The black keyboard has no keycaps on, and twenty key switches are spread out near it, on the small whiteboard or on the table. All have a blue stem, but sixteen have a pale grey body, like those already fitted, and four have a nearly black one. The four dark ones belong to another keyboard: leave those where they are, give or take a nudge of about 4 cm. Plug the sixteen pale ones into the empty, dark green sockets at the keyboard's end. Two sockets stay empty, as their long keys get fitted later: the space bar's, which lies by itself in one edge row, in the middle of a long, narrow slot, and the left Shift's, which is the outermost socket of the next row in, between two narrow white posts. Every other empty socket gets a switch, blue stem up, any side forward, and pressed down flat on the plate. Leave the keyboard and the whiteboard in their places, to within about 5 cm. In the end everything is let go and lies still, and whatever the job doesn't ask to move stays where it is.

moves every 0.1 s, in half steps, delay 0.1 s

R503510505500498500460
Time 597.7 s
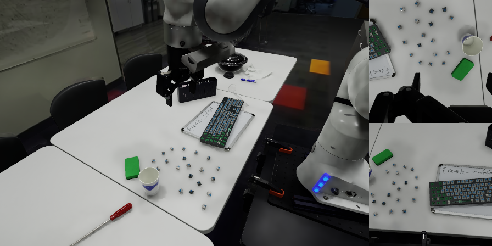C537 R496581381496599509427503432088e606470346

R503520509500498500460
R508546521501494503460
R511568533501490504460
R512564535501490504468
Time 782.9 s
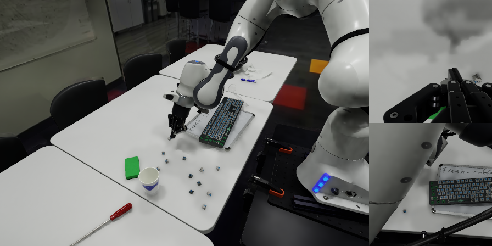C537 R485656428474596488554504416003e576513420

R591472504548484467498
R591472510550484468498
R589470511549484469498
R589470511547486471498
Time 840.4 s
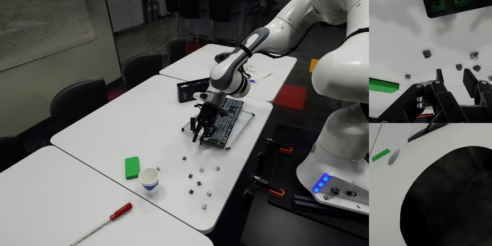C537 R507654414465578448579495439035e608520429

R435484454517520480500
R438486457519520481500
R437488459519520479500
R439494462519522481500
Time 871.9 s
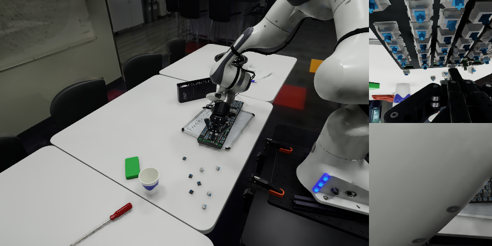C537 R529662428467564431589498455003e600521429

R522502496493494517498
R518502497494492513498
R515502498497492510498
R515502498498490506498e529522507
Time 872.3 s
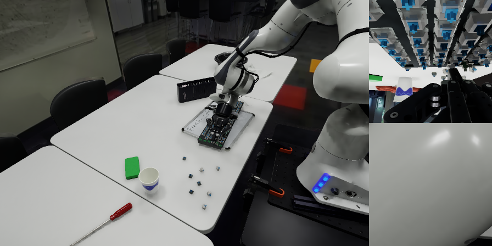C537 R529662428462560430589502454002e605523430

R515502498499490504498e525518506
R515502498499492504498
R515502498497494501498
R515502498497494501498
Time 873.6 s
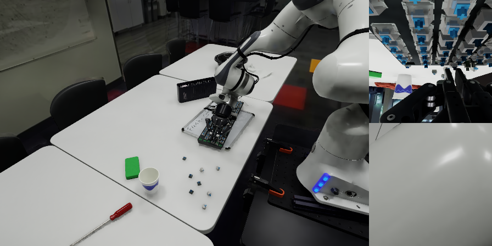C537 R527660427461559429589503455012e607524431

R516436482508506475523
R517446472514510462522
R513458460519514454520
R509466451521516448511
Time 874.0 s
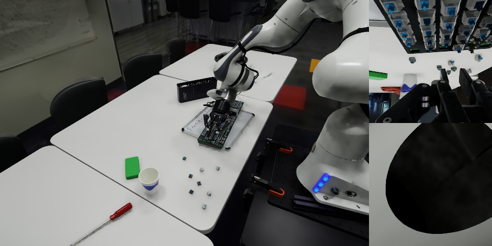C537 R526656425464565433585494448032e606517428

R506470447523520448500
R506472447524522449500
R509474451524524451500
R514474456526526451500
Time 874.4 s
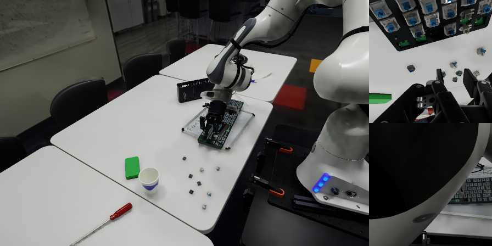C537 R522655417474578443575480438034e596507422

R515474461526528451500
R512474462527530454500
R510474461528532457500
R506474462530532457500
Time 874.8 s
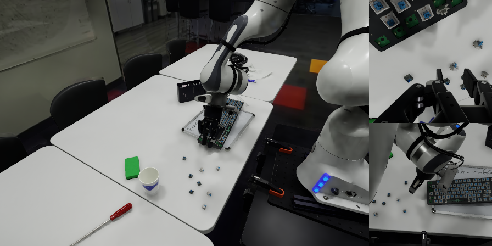C537 R520655410485588456560473424034e584499413

R506474462532532460500
R503472463533534462500
R501472463534534465500
R501472465534534467500
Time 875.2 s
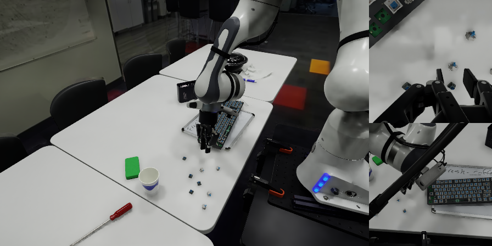C537 R518655403496595470539474412034e570493400

R501484465536534467500
R498496466535534469500
R499514470534532473500
R498526472533532477500
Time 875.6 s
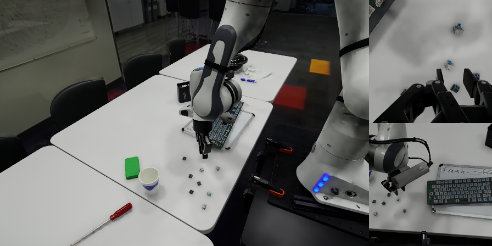C537 R516656397508599486520485403034e558492384

R500538481529528480500
R502546488524522484500
R500538500516514488500
R498536508511510493500
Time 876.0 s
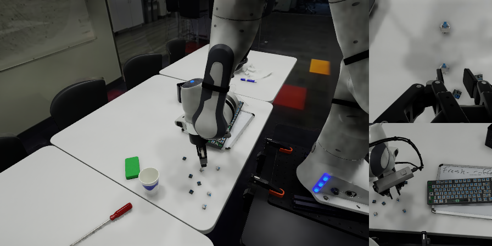C537 R516662392515599497506496400034e549495373

R498530514508506494500
R498524514506504495500
R498522512505502497500
R498520508
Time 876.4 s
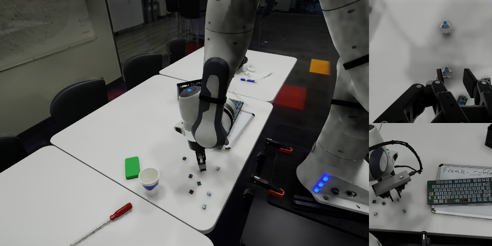C537 R516666393517599500503499400034e544499371

R498518508
R498512506
R498512506
R496512505
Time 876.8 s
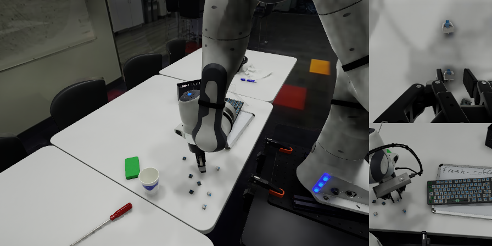C537 R516669393517599501503500400034e542501371

R496510505
R497510503
R497506503
R497502503
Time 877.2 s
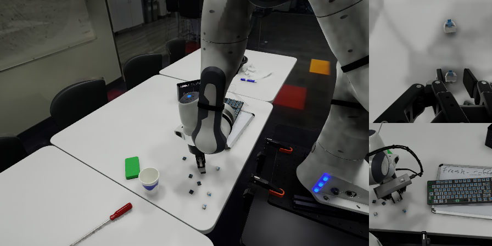C537 R516671393517599501503500400034e541502371

hold
R497498501
hold
hold
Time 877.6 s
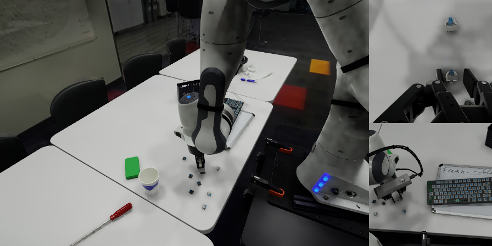C537 R515671393516599501503501400034e541503371

hold
R503498503
R503498503
R504498501
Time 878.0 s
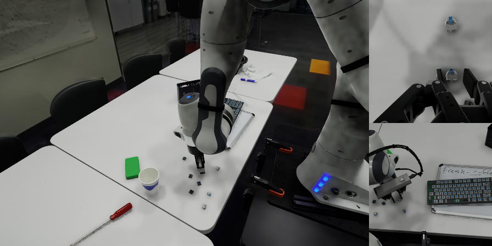C537 R515671393517599501503501400034e541503371

hold
hold
hold
hold
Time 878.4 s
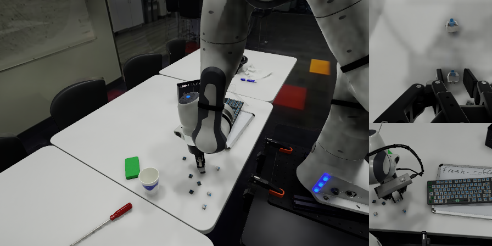C537 R516671394517598501503500400034e541503372

hold
hold
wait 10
R503500499501500498484
R503502499500500500484
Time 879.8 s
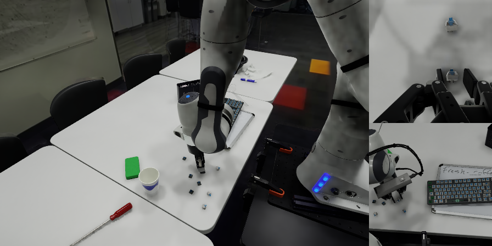C537 R516671393517598501503500400032e541503372

R500502500500500500469
R500502500500500500478
R500502500500500500482
R500500500500500500486
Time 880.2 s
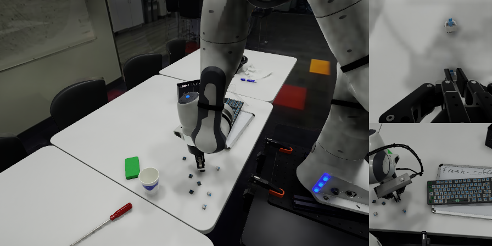C537 R516671393518598501503500400014e541502371

R500490500500500500486
R500478500500500500486
R501474504501494496490
R502472507505488491490
R503478516509476484490
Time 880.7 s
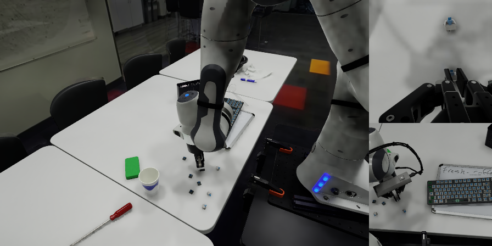C537 R515668393519598501504500400014e542501370

R502486521515466480490
R498492527518460476490
R495498530519458474490
R494504534520458475490
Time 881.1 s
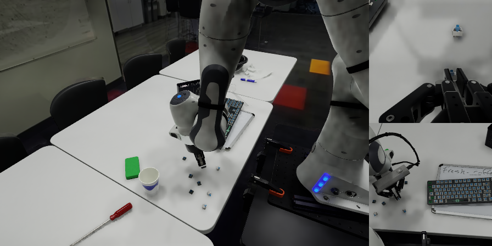C537 R516665395528595510522504403014e541500363

R492510539520458475490
R493512542520456475490
R491512543521456473490
R491512543521456473490
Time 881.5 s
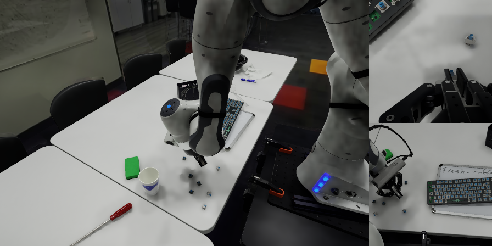C537 R517665398536590524542507410014e538503354

R489510543521454473490
R487510542521454473490
R487510542521454473490e475550446
R485508541520454475490e477550447
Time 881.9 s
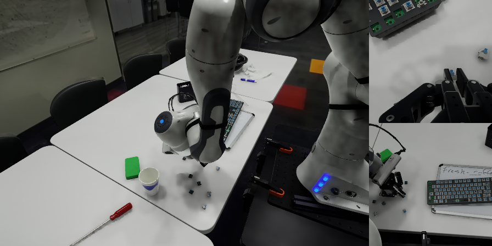C537 R517665402541582540562507422014e536508347

R484508543520454475490
R484508543520456475490
R485506541521454473490
R484510537518458476490
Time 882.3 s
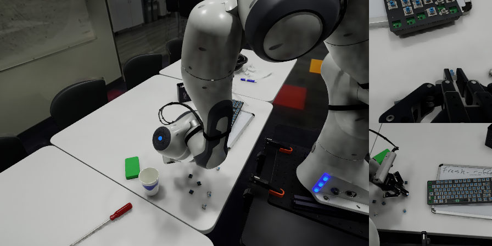C537 R517665406541573554577504437014e534512340

R483512533517464480490
R483514528513472485490
R484516524512478489490
R483516522508486494490
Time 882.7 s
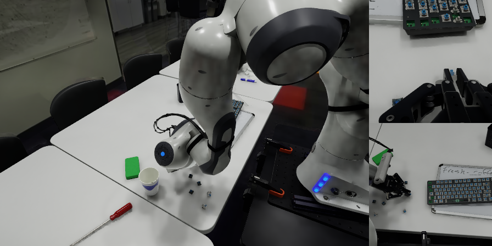C537 R517667408539567564586500448014e532517335

R484516518505490497490
R483516515504492499490
R483516514504494499490
R484514512502494501490
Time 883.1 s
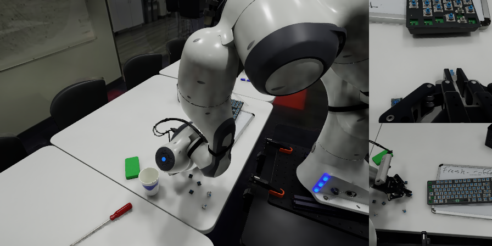C537 R517668409538565566587499450014e532520333

R484514510
R484512510
R485510508
R485510508
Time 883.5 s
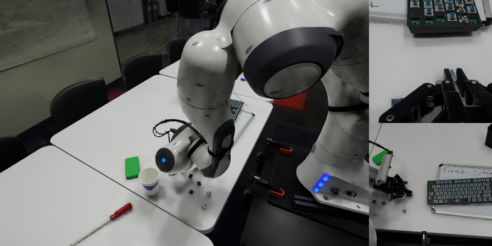C537 R517669409538565566587499450014e531521333

R485510508
R487510508
R489508507
R494506505
R497502501
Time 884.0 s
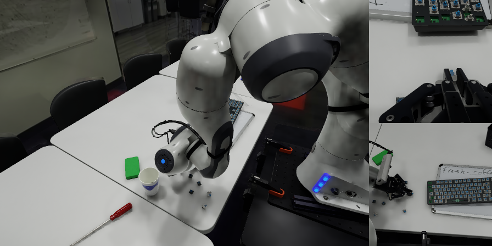C537 R515670411537565567588500452014e531522333

hold
hold
hold
hold
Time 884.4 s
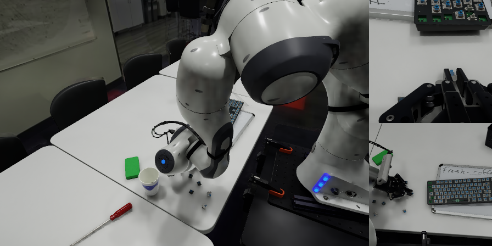C537 R515670411536565567588500452014e531523333

hold
R503498499500500500514
R503498499500500500508
R503500499500500500512
R503500499500500500505
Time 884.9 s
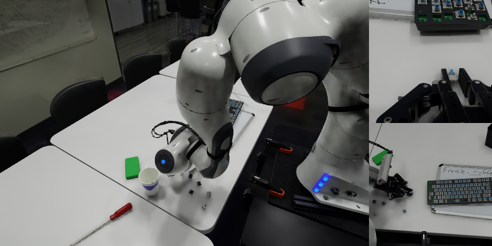C537 R515670410536565567588500452023e531523333

R503488499500502500511
R504478499500502500508
R504476501495502503506
R504476499487502507500
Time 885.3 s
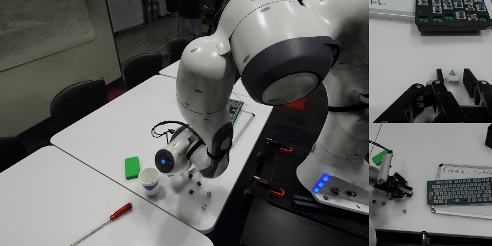C537 R514669411536565567588500453034e531522333

R507480498473500512500
R509484497463502518500
R513486498454504521500
R513486500451504522500
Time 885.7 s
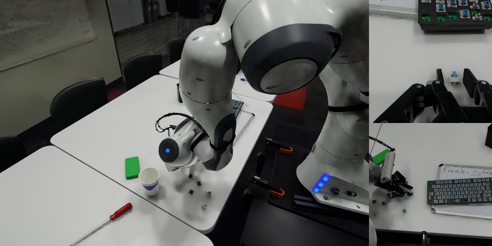C537 R514669411530575559589501454034e532517339

R511484499449504524500
R510484495449504524500
R507486490448504526500
R504486487450504526500
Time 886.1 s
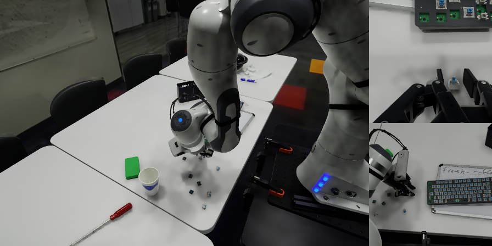C537 R516669413521590539588500453034e534510356

R501484490450502526500
R499484491452502527500
R497482495452502527500
R496480499452502527500
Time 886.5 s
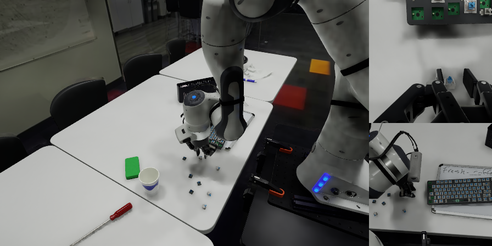C537 R517670412510598516588499452034e543505380

R496480501454500527500
R496482505454500527500
R498484506454500527500
R499488504454500525500
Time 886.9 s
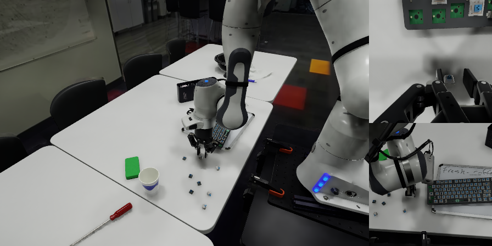C537 R517669413497600493588500452034e562505405

R496496501459500523500
R490504497462502520500
R485512495470502514500
R479514493478502510500
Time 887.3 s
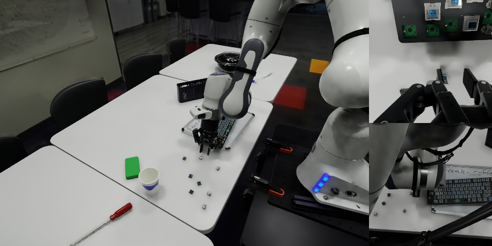C537 R519668414486596476588501453034e582510420

R477514495486502506500
R478514495489500503500
R484510497492500500500
R487508500494500498500
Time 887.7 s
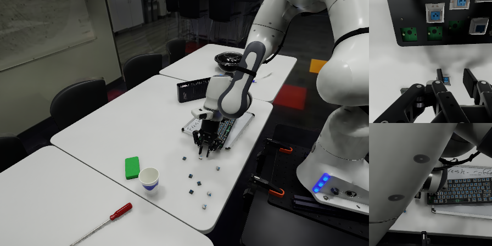C537 R518670413483595472588501453034e587514425

R491504503
R492504504
R492502504
R493502502
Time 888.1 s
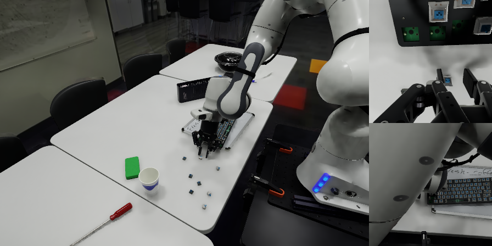C537 R517671413483594472588502453034e587515425

R493502502
R493502502
R493500502
R493500502
hold
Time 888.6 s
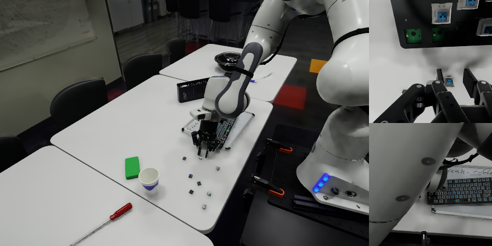C537 R517671413484594470588500452034e587516425

hold
hold
hold
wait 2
R502500501500500500486
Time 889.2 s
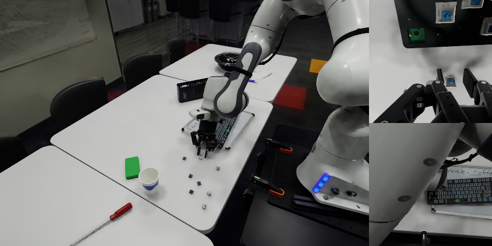C537 R516671413484594470588500452034e587516425

R501500503500500500486
R501500503500500500485
R501500503500500500494
R501500503500500500494
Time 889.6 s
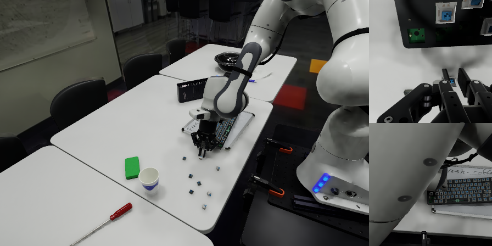C537 R516671413484594470588500452016e587516425

hold
R501500503500500500491
R500500500500500500493
R500500500500500500494
